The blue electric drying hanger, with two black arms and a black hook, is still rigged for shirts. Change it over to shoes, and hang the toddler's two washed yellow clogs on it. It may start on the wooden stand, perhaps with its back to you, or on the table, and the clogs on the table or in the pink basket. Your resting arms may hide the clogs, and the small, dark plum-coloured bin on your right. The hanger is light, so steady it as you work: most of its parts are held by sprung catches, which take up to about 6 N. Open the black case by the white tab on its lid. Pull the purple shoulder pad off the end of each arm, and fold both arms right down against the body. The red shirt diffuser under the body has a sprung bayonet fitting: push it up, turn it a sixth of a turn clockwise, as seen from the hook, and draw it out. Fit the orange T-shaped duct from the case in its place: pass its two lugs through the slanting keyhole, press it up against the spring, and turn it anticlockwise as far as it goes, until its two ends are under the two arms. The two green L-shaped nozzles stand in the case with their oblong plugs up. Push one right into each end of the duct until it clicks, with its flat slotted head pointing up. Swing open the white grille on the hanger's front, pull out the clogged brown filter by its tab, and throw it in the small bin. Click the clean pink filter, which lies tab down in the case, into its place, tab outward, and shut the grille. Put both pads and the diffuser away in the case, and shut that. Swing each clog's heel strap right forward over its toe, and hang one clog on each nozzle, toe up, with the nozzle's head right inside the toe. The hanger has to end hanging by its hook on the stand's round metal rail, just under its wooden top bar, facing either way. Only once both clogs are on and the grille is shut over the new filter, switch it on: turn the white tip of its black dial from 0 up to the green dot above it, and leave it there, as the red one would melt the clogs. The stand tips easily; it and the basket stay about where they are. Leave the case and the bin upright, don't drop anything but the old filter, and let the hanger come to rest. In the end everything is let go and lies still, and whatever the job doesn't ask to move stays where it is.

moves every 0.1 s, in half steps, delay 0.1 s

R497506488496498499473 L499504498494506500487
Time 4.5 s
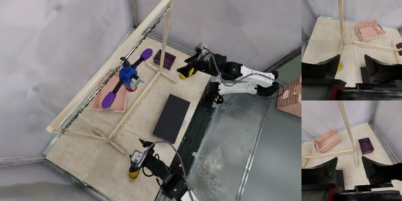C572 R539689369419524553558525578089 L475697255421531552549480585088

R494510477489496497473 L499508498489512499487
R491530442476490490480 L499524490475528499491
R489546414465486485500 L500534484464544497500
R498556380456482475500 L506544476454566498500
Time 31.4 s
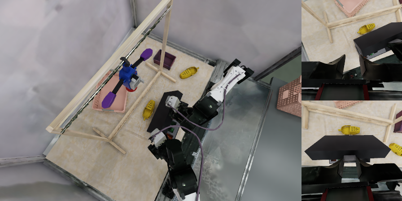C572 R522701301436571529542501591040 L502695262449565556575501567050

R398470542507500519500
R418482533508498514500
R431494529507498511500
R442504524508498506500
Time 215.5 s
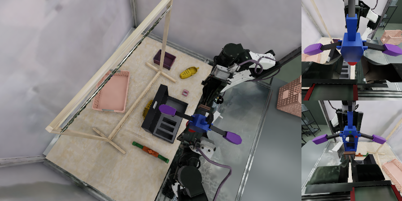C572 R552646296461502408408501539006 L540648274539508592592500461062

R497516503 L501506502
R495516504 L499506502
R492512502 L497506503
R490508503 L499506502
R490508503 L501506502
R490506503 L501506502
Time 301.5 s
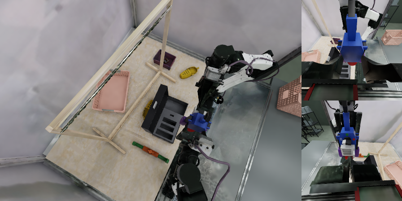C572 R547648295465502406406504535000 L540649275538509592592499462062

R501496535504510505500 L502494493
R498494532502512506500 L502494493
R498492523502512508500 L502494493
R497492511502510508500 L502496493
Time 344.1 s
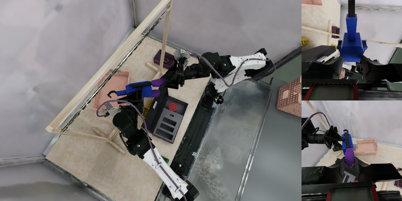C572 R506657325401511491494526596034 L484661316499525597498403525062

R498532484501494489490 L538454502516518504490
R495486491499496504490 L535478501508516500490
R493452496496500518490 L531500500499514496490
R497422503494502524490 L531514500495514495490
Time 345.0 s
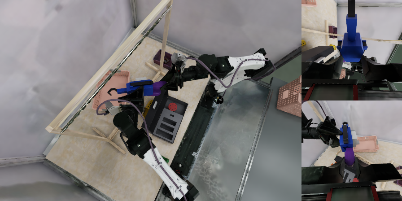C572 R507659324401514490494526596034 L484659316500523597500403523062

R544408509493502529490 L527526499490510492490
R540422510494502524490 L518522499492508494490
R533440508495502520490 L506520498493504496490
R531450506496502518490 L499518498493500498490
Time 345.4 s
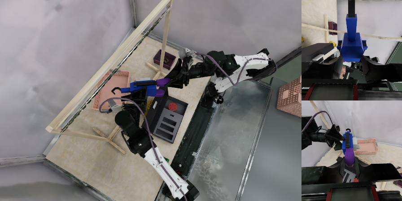C572 R511653325401508490492527596034 L488660316505524597499403524062

R531456506496502516490 L497520497493500498490
R533460506496504516490 L497520497493498498490
R531468508497504511490 L497518497493498498490
R525474508498504509490 L496518499493498498490
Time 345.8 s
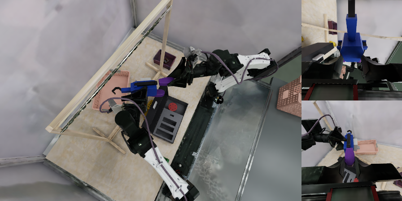C572 R515650325401504489490527596034 L488660316506524597499403524062

R517476510498504509490 L496518499493498498490
R513478509498504509490 L495518497493498498490
R510478508498504507490 L496518499493498498490
R510476508498504509490 L496518499493498498490
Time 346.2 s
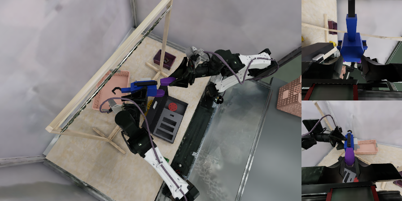C572 R516650325401504489490527596034 L488660316506524597499403524062

R510474508498504509490 L496518499493498498490
R510474508498504509490 L496518499493498498490
R510474508498504509490 L496518499493498498490
R510474508498504509490 L496516499495498497490
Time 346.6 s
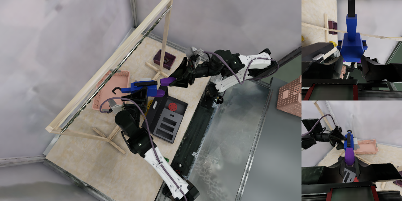C572 R516650325401504489490527596034 L488660316506525597499403525062

R512474507498504509490 L496514499
R512474507498504509490 L494510500
R512474507498504509490 L494510500
R510474508498504509490 L494510500
R510474508496504509490 L494510500
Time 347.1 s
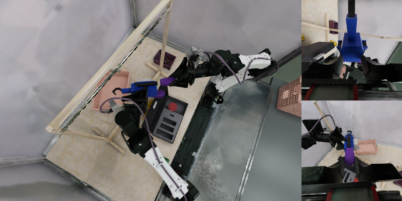C572 R516650325401504489491527596034 L489661316506525597499403525062

R510474506498502509490 L494510500
R507478504498502507490 L494510500
R507478504498502507490 L496510499
R507478504498502507490 L496510501
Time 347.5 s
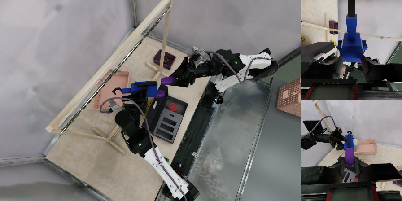C572 R516650325401503490491527596034 L489661316506525597499403526062

R507480504498502507490 L498510501
R507480504498502507490 L498510501
R505480505498502507490 L496510501
R507480504498502507490 L496510501
R507478504498502507490 L496510501
R505480505498502507490 L496510501
R507480504498502507490 L496510501
R507478504498502507490 L496510501
R513480503501498504490 L498510501
R518480504506496500490 L498508501
R527500501515488488490 L498506501
R535512501523482477490
R553536496533470462490
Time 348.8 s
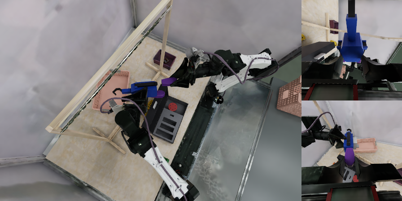C572 R519652325401510487490524597034 L489662316507526596498403526062

R562562493540462450490
R574602484546452434490
R585628479550444424490
R588646474553436419490
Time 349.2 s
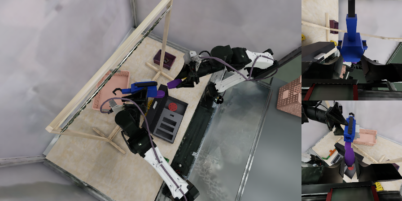C572 R525660325409534477480511597034 L489662316507526596498403526062

R590652473553430419490
R586660474551424422490
R581664478552422424490
R572664482554418431490
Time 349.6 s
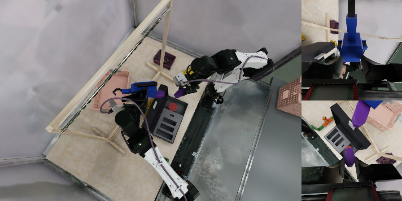C572 R536687321445577468451501587034 L488662316506526596498404526062

R566670490557416435490
R553660496552422448490
R540646504547428460490
R523620508531448477490
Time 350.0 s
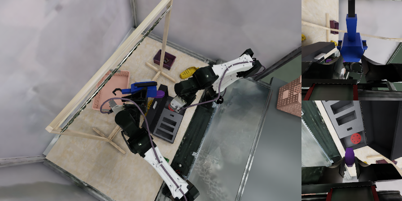C572 R544711318482595476424502565034 L488662316506526596498404526062

R506600509518466491490
R491574506509482502490
R488558501504490505490
R485546498500492506490
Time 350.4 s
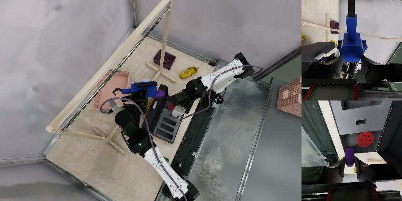C572 R548728320494599484415503552034 L488662316506526596498404526062

R488542495499494504490
R491536496501494504490
R493532498
R495522497
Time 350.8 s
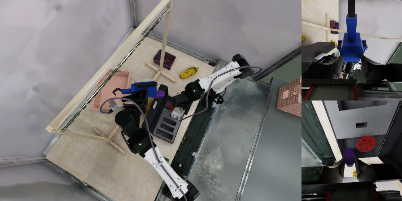C572 R547734320492598484414502551034 L488662316506526596498404526062

R498516499
R498508499
R500506500
R502504501
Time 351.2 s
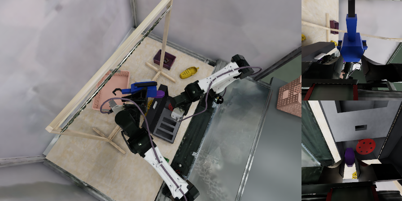C572 R546735319491598483414501551034 L488662316506526596498404526062

R505504503
R504502501501498496490
R504498501499500496490
hold
R504498499
R504498499
R504498499
R504498499
R504498499
R504498499
R504498499
R504498499
R504498499
R504498499
R504496499
R503496497
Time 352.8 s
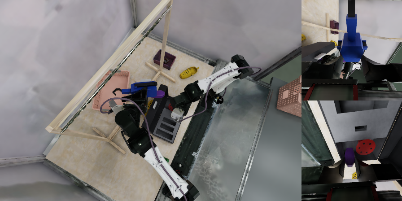C572 R546736319491598483414501551034 L488662316506526596498404526062

R501496498
R499496498
R499496498
R499496498498498501514
R499496498498498501513
R499496498498498501513
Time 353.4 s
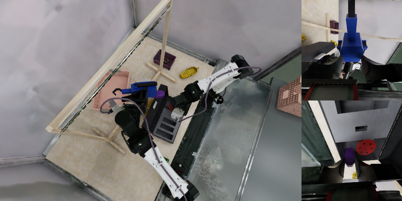C572 R546736319491598483414501551039 L488662316506526596498404526062

R499496498
R499496498
R498496499
R498496499
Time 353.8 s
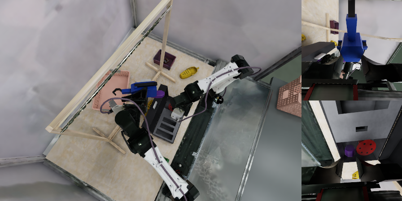C572 R546736319492598483413502550046 L488662316506526596498404526062

R498480499
R497466497499498502500
R497436497497502503500
R500414500
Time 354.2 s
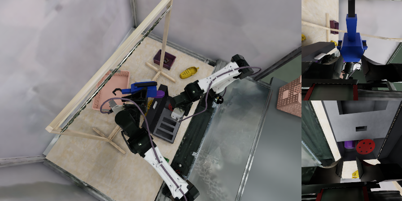C572 R546733319492598482413502550046 L488662316506526596498404526062

R500400500486514510516
R500394500478524516516
R495404504462540529512
R483410498449552541500
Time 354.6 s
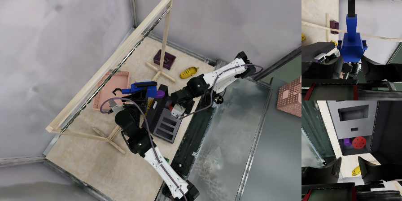C572 R544718318483595475417499555061 L488662316506526596498404526062

R461412494442558553500
R443412489439560564500
R420408489442560570500
R402402491444562577500
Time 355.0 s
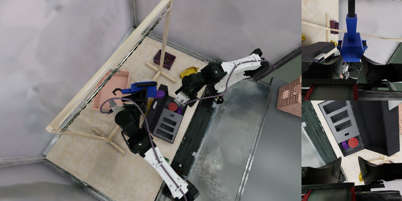C572 R541707319454581463433496574061 L488662316506526596498404526062

R392394492445562579500
R391388496445564581500
R396380499443564582500
R402374500442562582500
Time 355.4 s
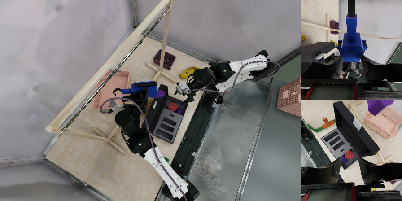C572 R531697318423553463455497589061 L488662316506526596498404526062

R416374504438560577500
R428372509434560576500
R445386513437556565500
R459400515439550558500
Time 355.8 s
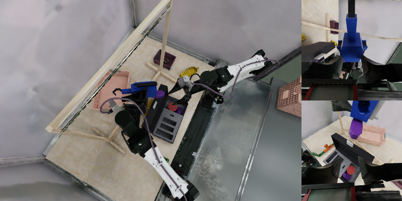C572 R520686316404518477478509597061 L488662316506526596498404526062

R474416519451540547500
R482432524459532538500
R489450522470524527500
R492464517476518519500
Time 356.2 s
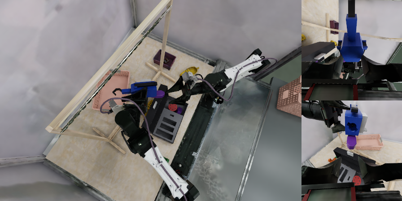C572 R518678316401501487488520597061 L488662316506526596498404526062

R495472512483512515500
R496480509487510512500
R498480509489508511500
R498478509489506511500
